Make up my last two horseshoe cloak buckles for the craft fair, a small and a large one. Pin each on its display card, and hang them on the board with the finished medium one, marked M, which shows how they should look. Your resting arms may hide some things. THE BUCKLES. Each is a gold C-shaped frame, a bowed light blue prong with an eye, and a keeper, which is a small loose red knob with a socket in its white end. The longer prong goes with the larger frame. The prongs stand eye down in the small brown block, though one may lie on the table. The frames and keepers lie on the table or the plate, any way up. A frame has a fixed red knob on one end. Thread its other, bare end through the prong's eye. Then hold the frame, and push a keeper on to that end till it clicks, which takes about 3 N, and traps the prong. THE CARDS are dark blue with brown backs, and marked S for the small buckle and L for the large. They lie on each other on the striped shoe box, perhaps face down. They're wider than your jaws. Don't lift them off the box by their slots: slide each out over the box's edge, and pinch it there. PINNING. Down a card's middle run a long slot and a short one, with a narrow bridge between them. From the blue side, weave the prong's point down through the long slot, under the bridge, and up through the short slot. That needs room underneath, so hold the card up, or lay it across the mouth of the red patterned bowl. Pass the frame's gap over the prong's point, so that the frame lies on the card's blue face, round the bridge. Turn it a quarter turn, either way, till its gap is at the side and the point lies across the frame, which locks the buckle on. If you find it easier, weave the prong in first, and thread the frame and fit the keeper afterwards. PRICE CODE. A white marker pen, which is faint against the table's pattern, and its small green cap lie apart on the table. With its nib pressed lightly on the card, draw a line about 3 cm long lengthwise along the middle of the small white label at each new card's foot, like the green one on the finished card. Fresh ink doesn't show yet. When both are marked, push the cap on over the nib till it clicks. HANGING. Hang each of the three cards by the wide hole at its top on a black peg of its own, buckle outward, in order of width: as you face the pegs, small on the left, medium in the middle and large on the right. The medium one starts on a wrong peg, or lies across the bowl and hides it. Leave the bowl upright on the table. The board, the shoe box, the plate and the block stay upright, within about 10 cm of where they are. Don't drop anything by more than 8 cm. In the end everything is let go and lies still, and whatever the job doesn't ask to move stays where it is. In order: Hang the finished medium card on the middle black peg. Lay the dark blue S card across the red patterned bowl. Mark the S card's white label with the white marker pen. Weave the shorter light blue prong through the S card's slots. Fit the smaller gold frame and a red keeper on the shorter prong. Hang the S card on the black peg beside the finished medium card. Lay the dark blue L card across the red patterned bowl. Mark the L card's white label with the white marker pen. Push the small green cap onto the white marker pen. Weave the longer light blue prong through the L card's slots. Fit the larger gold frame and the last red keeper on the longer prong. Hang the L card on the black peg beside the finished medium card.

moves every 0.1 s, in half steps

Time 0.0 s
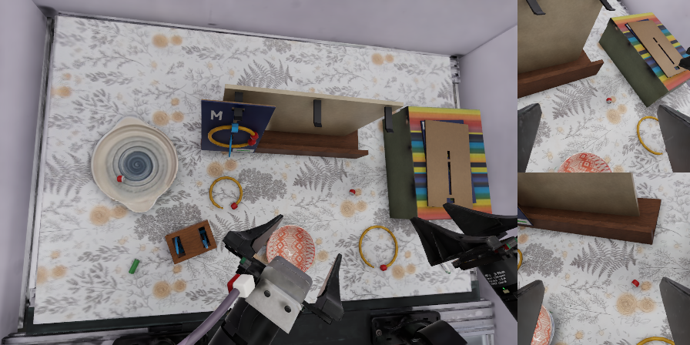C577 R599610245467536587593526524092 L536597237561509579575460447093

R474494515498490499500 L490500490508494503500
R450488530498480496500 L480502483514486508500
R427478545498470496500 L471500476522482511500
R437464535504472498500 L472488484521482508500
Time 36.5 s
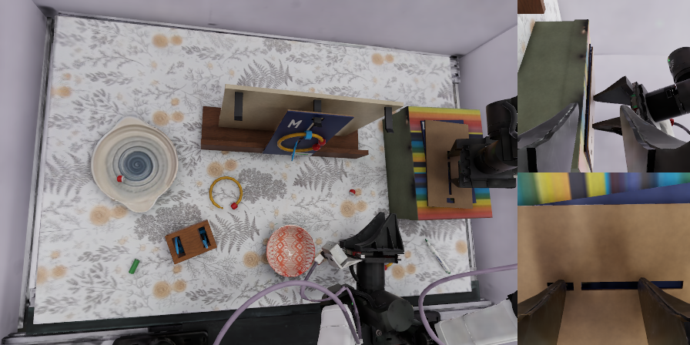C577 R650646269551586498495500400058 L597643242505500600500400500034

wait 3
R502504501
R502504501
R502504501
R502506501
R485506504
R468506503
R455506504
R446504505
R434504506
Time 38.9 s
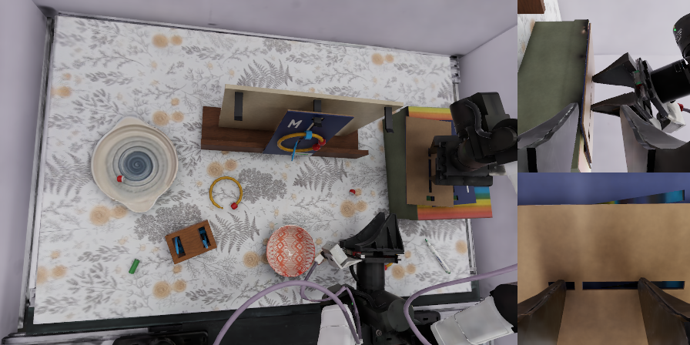C577 R636646270554584498494502400058 L597643242505500600500400500034

R468506499498498506500
R468506499498498506500
R468506499498498506500
R468506499495496506500
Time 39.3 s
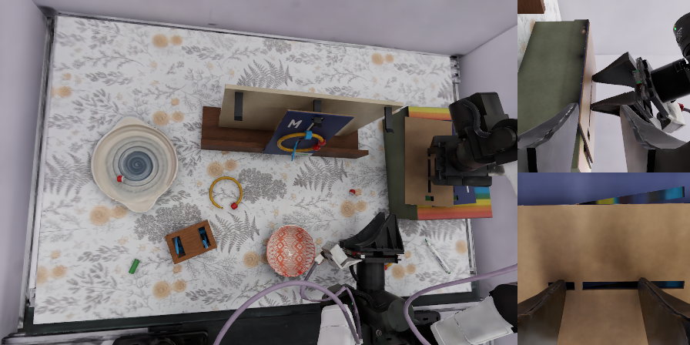C577 R635646270554584498494502400058 L597643242505500600500400500034

R473506500496496505500
R481504499
R492502497
hold
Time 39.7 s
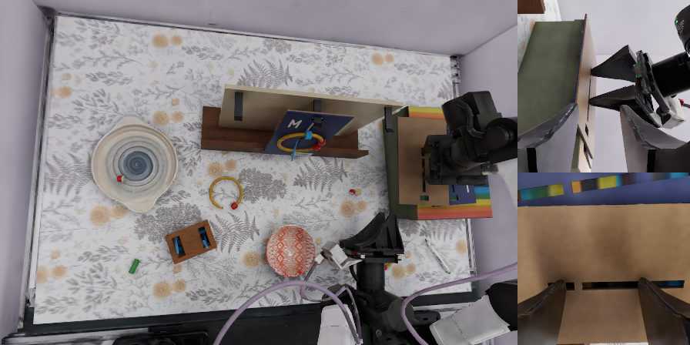C577 R632646271552585498495501400058 L597643242505500600500400500034

hold
hold
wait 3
R501492498 L530510497
R501484498 L558518496
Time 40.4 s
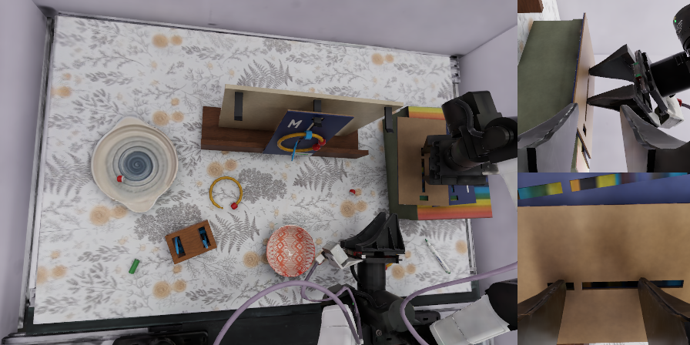C577 R631646270552586498495500400058 L599640242505499600497400499034

R501478498 L580528492500502503500
R508458499506492502500 L586560499497502510500
R514440498511482506500 L577584510496498519500
R522442494508468509500 L550578530495496521500
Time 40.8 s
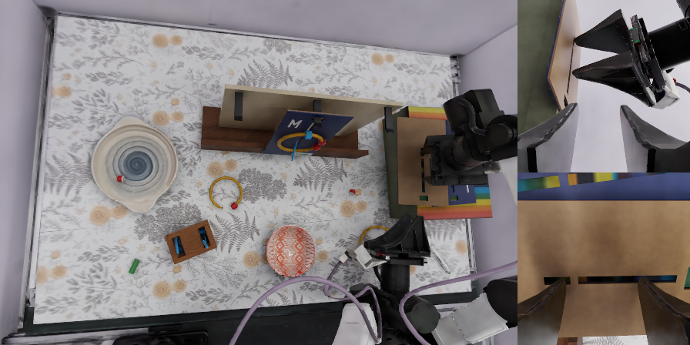C577 R630645270549587497500497400058 L613640242507497600492400498034

R530440490507456510500 L526564542494496518500
R540446483504450511500 L504554548495496516500
R546456485503446510500 L497548558496496515500
R548466483503444510494 L498550563496498512500
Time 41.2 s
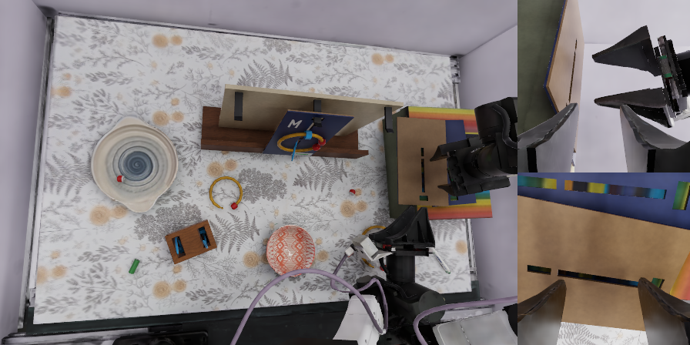C577 R634640265543590504521494402057 L614640247504498600494400498034

R545472483503440510494 L502556558496500515500
R544472481504438508492 L505556541495502514500
R544470481506438509500 L508554523496504512500
R545472479507438508495 L509554512496504512500
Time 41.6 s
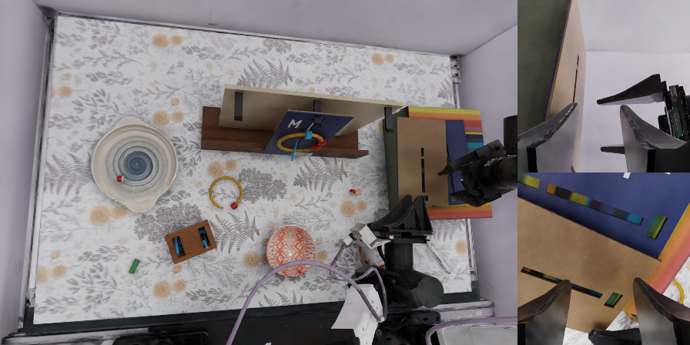C577 R639639259534594509547492412049 L614641252503498600495400498034

R547476477510438507500 L508552509496504512500
R546480475511438506495 L506552509496502512500
R546482472511436506500 L506550509496502512500
R545484473514436505494 L503548510497502510500
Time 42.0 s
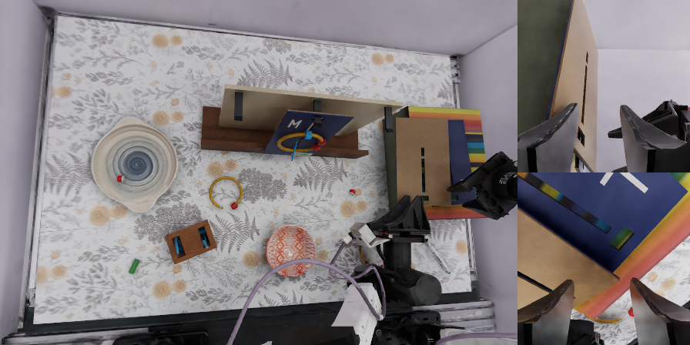C577 R645639252523596514569494428044 L615644252504498600496400499034

R543488472515436504500 L500534507497502508500
R544494468513436502494 L498522506498500506500
R545496463514436501500 L499522504497500508500
R546502462514436498495 L500522503497502508500
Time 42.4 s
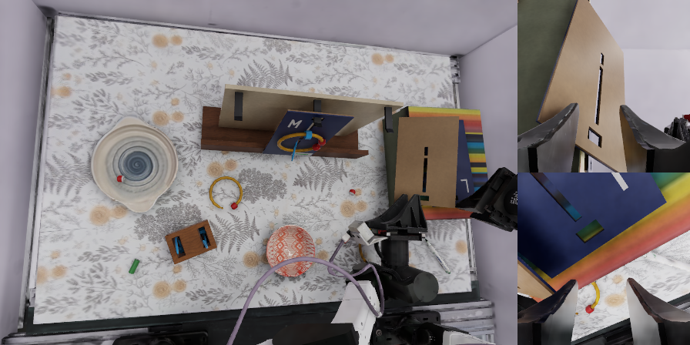C577 R650640244513597519586498449038 L615647253505499600499400499033

R543504462516434499500 L499516502
R539504464518434499495 L498494499
R538506466521434498500 L498478496503498492500
R536512465523434499495 L498478496503498492500
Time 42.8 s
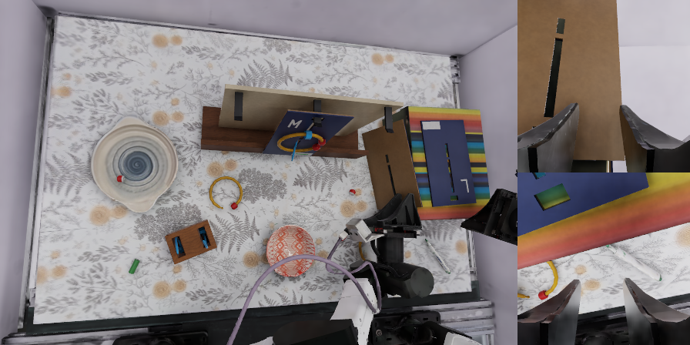C577 R654644234503598521597503475033 L615650254506501600503400501033

R535516463524434498500 L498478496503498492500
R535520463525434496500 L497478498503498492500
R531524461525432496500 L498480496502498494500
R529526461526432495500 L498484496
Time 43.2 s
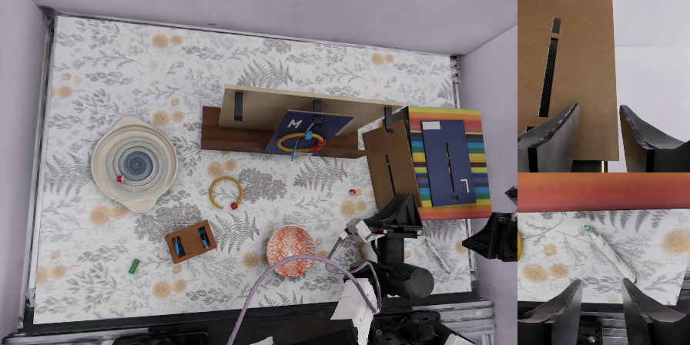C577 R658648225492597524600507502031 L615649254506500600501400500033

R529530461528432496500 L498486496
R525534459528432496500 L497488498
R523536459529432494500 L498488499
R517522480528448493500 L498488499
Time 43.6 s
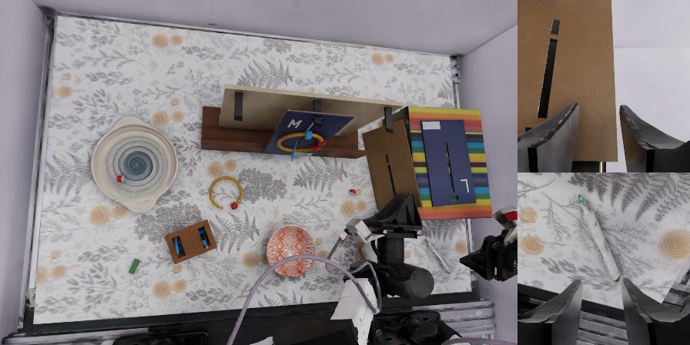C577 R661655215482595525595510529031 L615649254505500600501400500033

R513520482528452493500 L498490499
R512518487528456493500 L498490499
R511524478524460495500 L500490500
R509518484521468495500 L500490500
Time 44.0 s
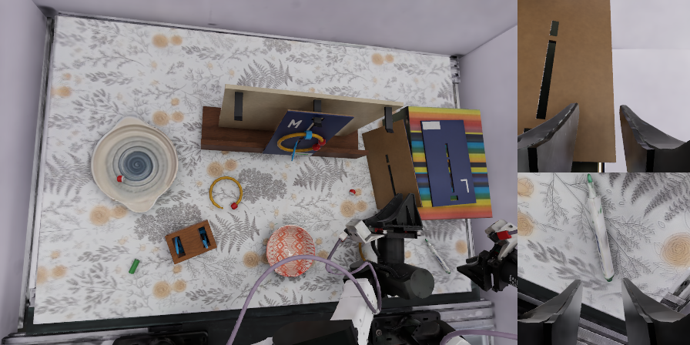C577 R662659210477593527588508547031 L615649254505500600501400500033

R505516496519474494500 L500492500
R502518501518480496500
R499520502515484496500
R502518504516488495500 L502504501
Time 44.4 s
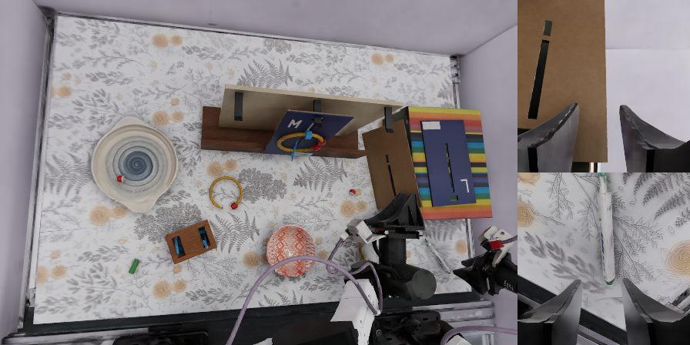C577 R661662208473592527583508555031 L615647254505500600500400500033

R505518506516490495500 L500506500
R505518506516492495500 L500504500
R505518506514492495500 L501504498
R505514506514494495500 L501504498
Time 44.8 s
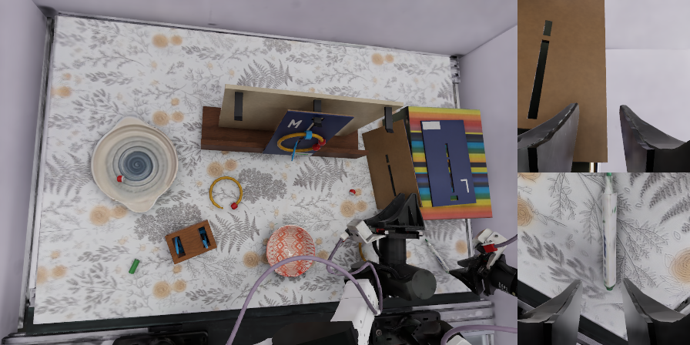C577 R661664208473592528580506559031 L615647254505500600500400500033

R506508509514496495500 L500504500
R506506509512498497500 L500506500
R506504509512500497500 L500504500
R507502508512500497500 L500504500
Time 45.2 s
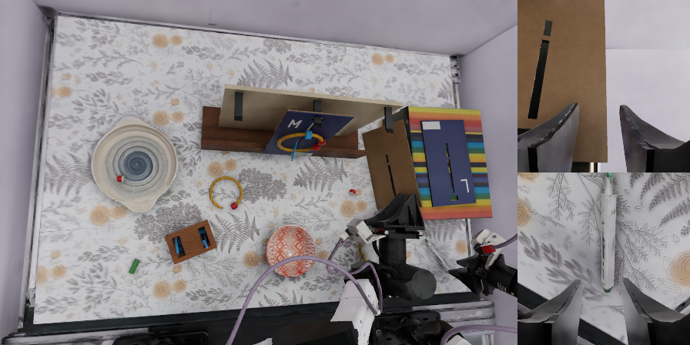C577 R661665208473592528580505560031 L615647254505500600500400500033

R505502506510502497500 L502504501
R505500506510500497500 L502504501
R504498508508500496500
R502496507505500496500
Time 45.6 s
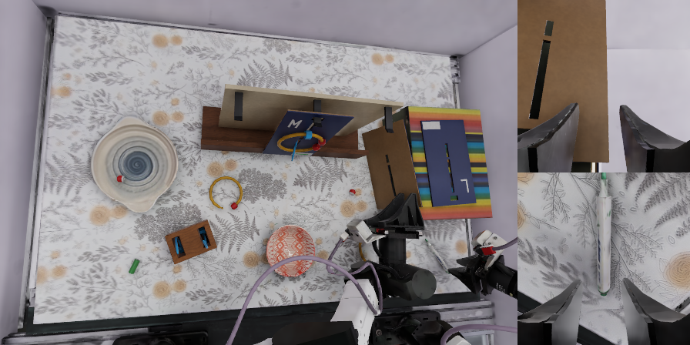C577 R661665208474591532580502560031 L615648254505500600500400500033

hold
hold
hold
hold
R487480518499504504500 L483494492
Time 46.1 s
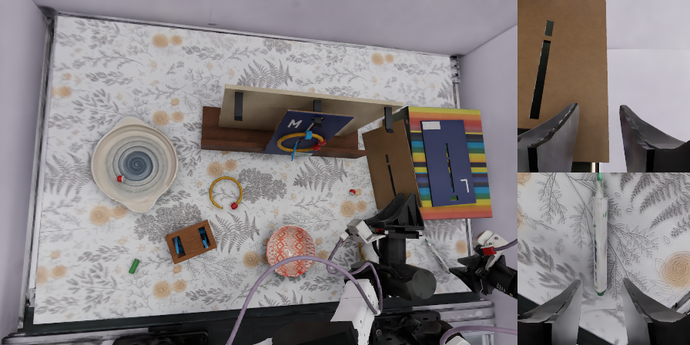C577 R662665209474591533580501560031 L614648254505500600501400500033

R478460536500508507500 L465484487500500497500
R472440554500512510500 L447476481
R478438553502512507500 L456456485503500490500
R470426567500518510500 L442420492509502472508
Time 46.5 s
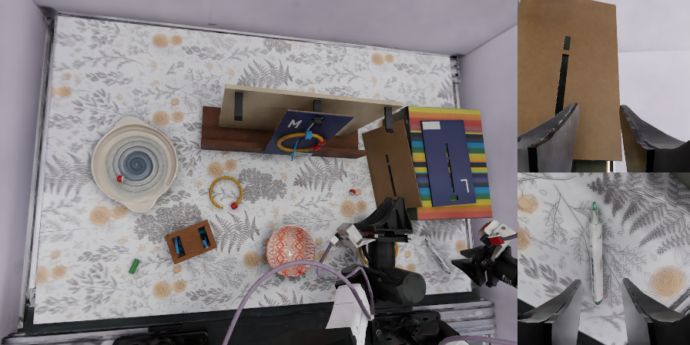C577 R659659216473590534581502558031 L608649251505502600505400502034

R457416578496524515500 L424400496512502457508
R445404601497526518495 L400392498513504450510
R441406613496530519495 L394374506514506441505
R445432598492532521494 L402374512516504442500
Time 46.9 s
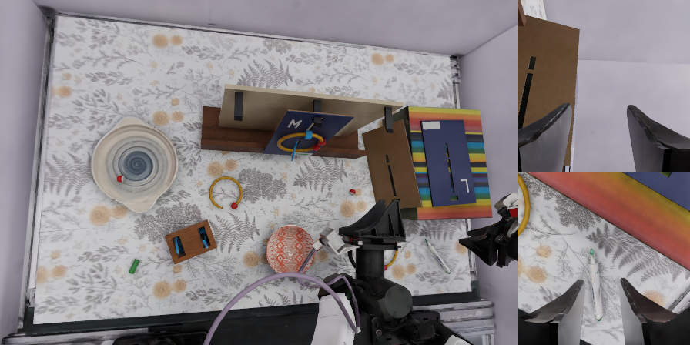C577 R651645231471588538585505553027 L593636250505498600489401498045

R449452586487530520500 L416388510518506446500
R456462579489530519500 L430408503516506452500
R469472559490524513500 L453440500512508467500
R468476563494522511500 L473462500508506476500
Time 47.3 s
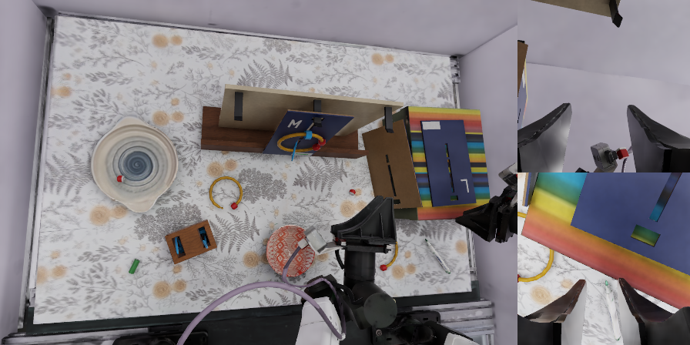C577 R645640242468587537589514543025 L583625251504491600470405493045

R466478569496520509500 L489472502508506483500
R461478586496520509500 L496484499506506489500
R471482576498516506500 L497488500503506492500
R473486577498518506500 L497492500502504494500
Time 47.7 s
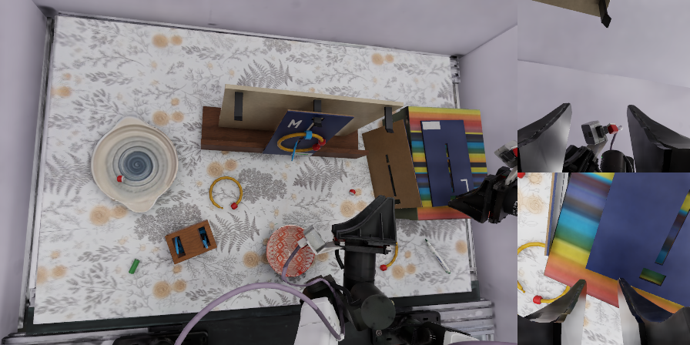C577 R639639251465587536590521537025 L583623251504490599467406492045

R470488580499520504500 L497492500502504494500
R463488597501520506500 L496492502504504495500
R471492583502516501500 L496492502
R471494583503518502495 L496492502
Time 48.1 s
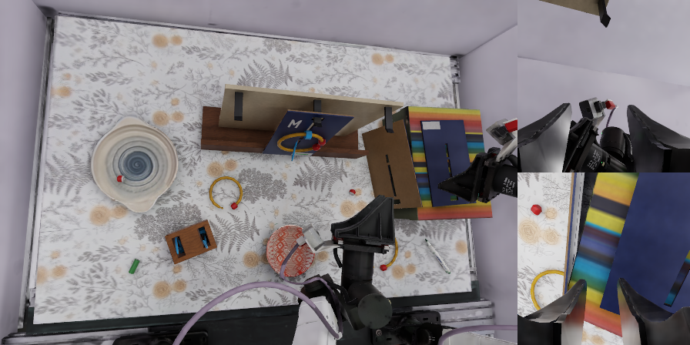C577 R633638261463586536591526532025 L582623251506489599465407492045

R472494584503520502495 L500492500
R466492599504522501500 L501496498
R471494586506518499500
R472496581506520499500
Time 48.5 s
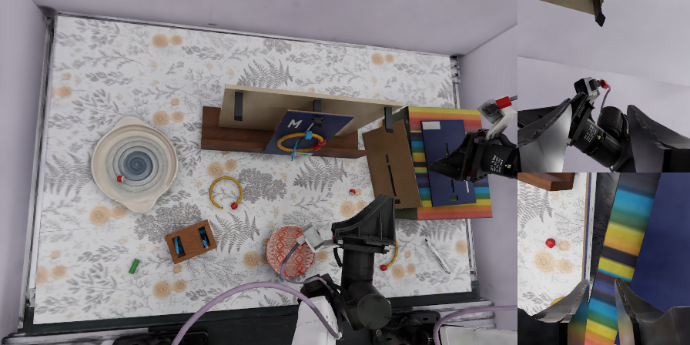C577 R627639271462585537592530525020 L582621251506488599464407491045

R476496572506520502500
R477494578509520502500
R480496575510518500500
R482496564508514499500
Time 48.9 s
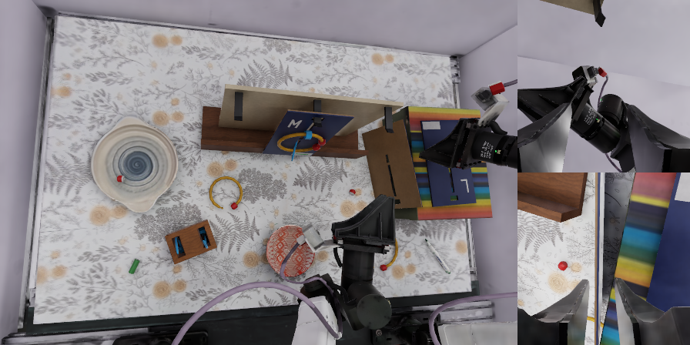C577 R623640278462584540592533518020 L582621251506488599464407491045

R488500553508512496500
R493504547509508494500
R493508540508506493500
R494510538508506493500
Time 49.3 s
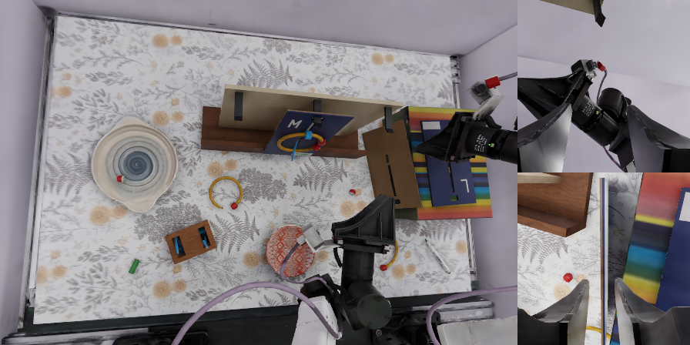C577 R621641281462583541593534516020 L582621251506488599464407491045

R495514536508504493500
R495514536508504493500
R495514534508504493500
R497512530506504492500
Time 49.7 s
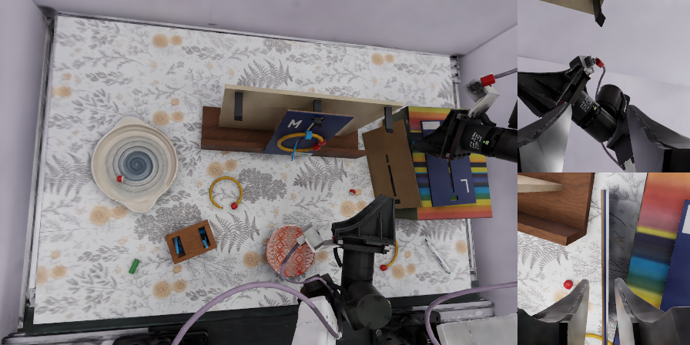C577 R620642283462583542593534516020 L582621251506488599464407491045

R498510526505504494500
R501510523505504494500
R503508522505504494500
R503508522505504494500
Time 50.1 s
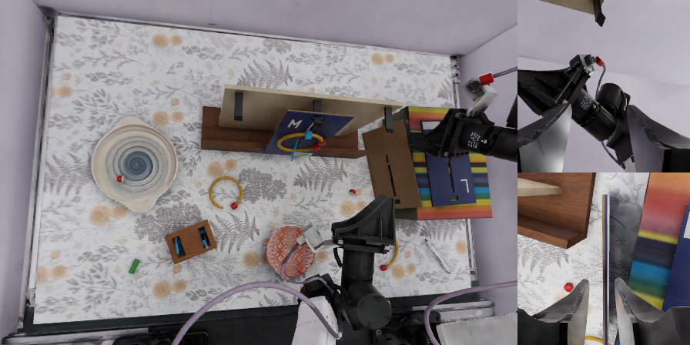C577 R619642284463583542593534516020 L582621251506488599464407491045

R503508520505504494500
R501506518505502494500
R500502513504502495500
R501498508
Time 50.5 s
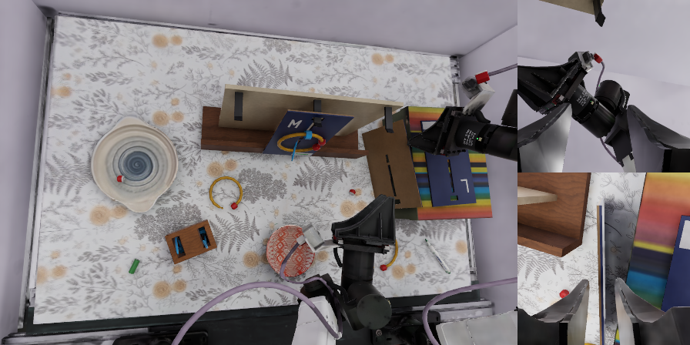C577 R619644286465583544594531516020 L582621251506488599464407491045

R502496504
R502496504
R500496503
R500496503
R500496503
R499494502
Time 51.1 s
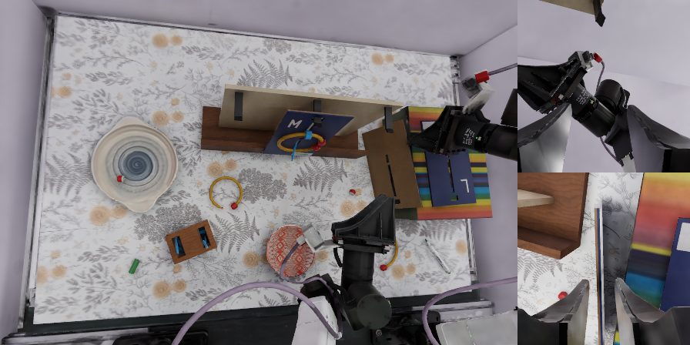C577 R620644286466583544594530515020 L582621251506488599464407491045

R500496500
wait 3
R496510499
R492520501
R488528503
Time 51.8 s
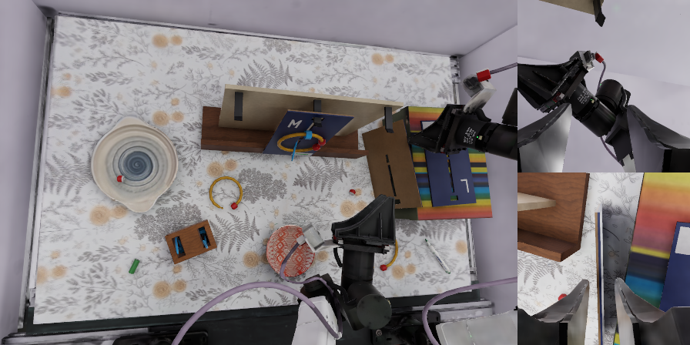C577 R620643287466583545594530516020 L582621251506488599464407491045

R484536501
R485542496
R490538493494500501500
R493538492494500501500
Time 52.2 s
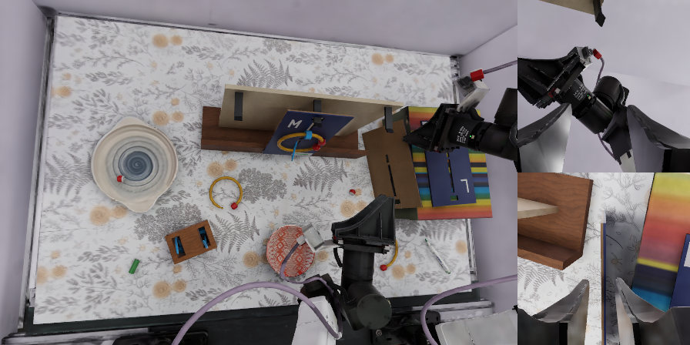C577 R618645288465582546594530516020 L582621251506488599464407491045

R493538492
R490540493
R489540492493500500500
R490536490493500500480
